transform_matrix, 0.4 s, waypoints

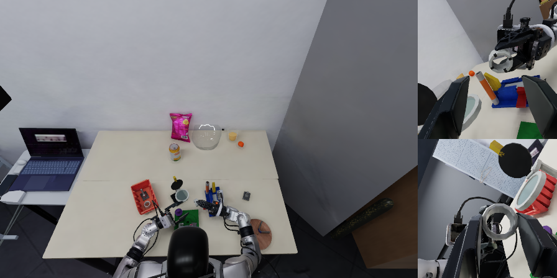R 302 -12 163, 29 93 20, 48 4 -88, 33. L 274 54 163, 48 -86 15, -74 -49 -46, 53. Camera -107 -39 1089, 65 -2 -76, -2 -100 2
right matrix: 0.828 0.479 0.292 0.302 -0.353 0.041 0.935 -0.012 0.435 -0.877 0.203 0.163; gripper: 0.033
left matrix: -0.475 -0.736 0.483 0.274 -0.113 -0.492 -0.863 0.054 0.873 -0.464 0.150 0.163; gripper: 0.053

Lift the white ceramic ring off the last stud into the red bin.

right matrix: 0.827 0.490 0.277 0.291 -0.371 0.104 0.923 -0.002 0.423 -0.866 0.267 0.166; gripper: 0.000
left matrix: -0.505 -0.743 0.440 0.269 -0.087 -0.463 -0.882 0.042 0.859 -0.484 0.169 0.162; gripper: 0.054
